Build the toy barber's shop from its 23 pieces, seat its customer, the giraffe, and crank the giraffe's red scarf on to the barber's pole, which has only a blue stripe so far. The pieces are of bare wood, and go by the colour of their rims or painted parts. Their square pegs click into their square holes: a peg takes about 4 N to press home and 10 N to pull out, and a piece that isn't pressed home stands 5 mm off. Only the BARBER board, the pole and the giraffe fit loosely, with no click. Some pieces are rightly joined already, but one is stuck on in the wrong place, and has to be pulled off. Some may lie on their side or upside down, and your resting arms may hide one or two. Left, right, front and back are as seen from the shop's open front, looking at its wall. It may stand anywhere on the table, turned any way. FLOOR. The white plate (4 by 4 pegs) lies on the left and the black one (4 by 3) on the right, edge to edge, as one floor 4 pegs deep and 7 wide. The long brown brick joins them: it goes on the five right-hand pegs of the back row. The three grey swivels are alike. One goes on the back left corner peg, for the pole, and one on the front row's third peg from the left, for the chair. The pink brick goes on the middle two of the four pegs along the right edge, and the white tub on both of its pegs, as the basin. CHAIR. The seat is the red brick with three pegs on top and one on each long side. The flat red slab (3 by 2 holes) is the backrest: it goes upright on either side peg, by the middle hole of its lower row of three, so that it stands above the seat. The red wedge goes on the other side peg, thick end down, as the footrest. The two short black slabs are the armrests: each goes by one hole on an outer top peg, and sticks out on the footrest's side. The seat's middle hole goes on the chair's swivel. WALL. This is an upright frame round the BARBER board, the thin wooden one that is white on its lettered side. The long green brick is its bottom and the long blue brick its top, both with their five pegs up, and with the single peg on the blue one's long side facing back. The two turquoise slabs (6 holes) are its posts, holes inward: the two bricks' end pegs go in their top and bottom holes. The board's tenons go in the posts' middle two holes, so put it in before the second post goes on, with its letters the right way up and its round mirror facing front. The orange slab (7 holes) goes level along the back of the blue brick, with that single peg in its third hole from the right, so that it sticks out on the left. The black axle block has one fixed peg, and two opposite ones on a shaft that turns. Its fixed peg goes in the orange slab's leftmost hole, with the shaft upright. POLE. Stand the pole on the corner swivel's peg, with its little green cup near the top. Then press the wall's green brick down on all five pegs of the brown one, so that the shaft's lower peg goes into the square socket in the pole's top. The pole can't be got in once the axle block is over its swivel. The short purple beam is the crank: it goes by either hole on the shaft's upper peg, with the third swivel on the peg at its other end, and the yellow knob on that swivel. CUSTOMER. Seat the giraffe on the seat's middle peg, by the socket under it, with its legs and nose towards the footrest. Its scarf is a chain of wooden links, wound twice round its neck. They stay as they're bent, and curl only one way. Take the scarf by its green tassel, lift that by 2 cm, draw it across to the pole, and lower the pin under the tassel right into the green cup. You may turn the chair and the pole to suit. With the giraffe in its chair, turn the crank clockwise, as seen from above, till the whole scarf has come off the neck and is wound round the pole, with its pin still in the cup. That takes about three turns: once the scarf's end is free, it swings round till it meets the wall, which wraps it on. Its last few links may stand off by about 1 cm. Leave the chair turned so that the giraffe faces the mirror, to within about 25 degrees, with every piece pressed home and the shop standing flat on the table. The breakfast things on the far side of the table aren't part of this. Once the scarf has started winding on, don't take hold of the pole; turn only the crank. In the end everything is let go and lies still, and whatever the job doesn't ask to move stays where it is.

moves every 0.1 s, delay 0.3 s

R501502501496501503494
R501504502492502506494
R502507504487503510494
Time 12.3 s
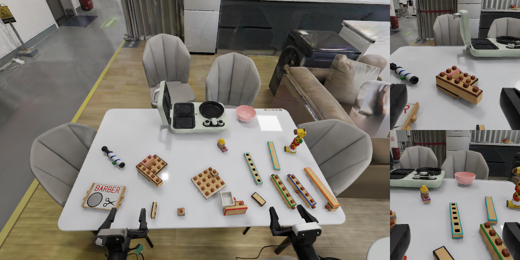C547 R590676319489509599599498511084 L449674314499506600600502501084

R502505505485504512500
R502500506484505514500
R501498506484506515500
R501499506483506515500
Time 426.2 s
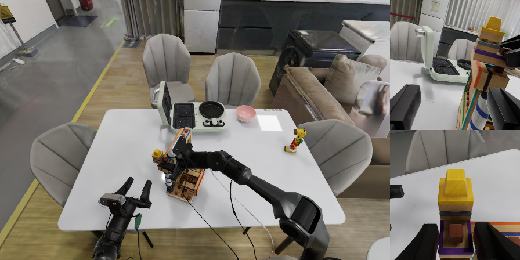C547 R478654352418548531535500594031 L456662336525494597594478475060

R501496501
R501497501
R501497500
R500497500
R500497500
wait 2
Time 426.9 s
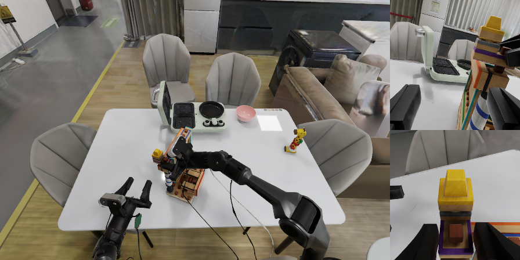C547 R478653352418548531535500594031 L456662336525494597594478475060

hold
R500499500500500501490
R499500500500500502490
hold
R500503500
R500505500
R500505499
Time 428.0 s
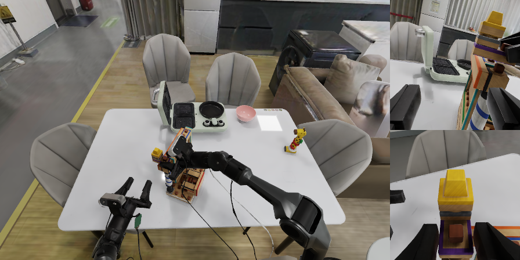C547 R478652352417546531535501594031 L456662336525494597594478475060

hold
R500502500
R501504500
R501504500
R500503500
R500503499
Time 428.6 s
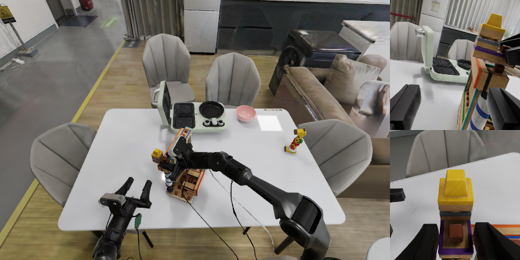C547 R478653352417546531535501594031 L456662336525494597594478475060

R500504499
R500506499
R500507499
R500505499
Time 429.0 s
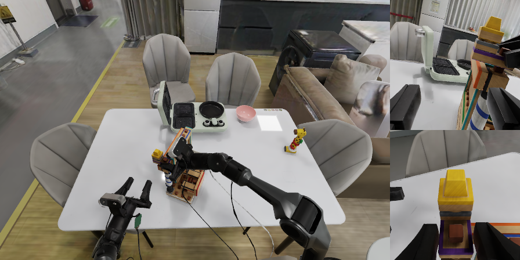C547 R478654352417546531535501594031 L456662336525494597594478475060

R500504499
R500503499
R500503499
R500504498
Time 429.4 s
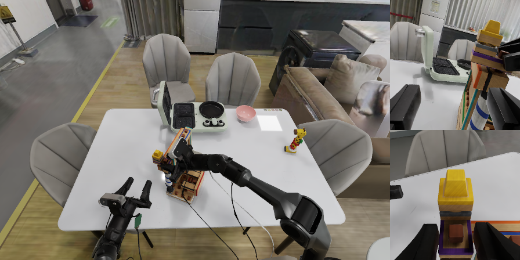C547 R478655352417545531536500593031 L456662336525494597594478475060

R500504498
R500503499
R500503499
R500503499
R500503499
R500503499
R500503499
R500502499
R500502499
R500502499
R500502499
R500502499
R500502499
R500502499
R500502499
R500502499
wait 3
R500511499499500498490
R499520499497499496490
R500530497496498494490
R500539495494497492490
R500541494494497491490
R500541494493497491490
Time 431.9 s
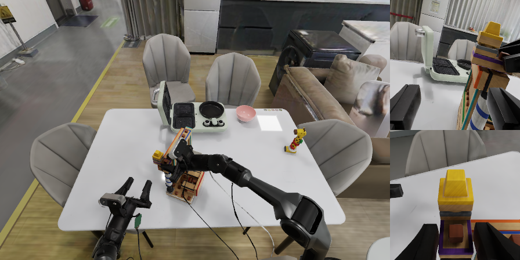C547 R478656352417546531535501593031 L456662336525494597594478475060

R500541494493497491490
R500540494493497492490
R500518499497499497490
R499497503500501501490
R499499502
R499502501
R499502501
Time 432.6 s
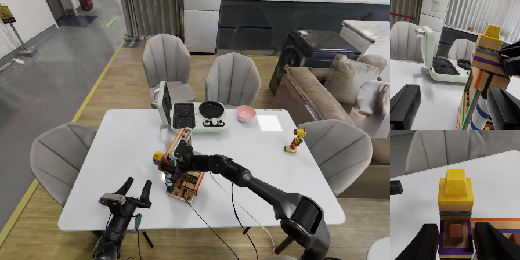C547 R478656352417546531535500594031 L456662336525494597594478475060

R499502501
R499502501
R499502502
R499502502
R499502501
R499501501
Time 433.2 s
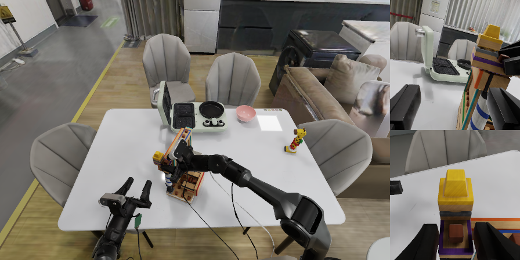C547 R478656352417546531535500594031 L456662336525494597594478475060

R499502501
R499502501
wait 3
R500499501500504500490
R501497501500508500490
R501497502501512500490
R502497501501513501490
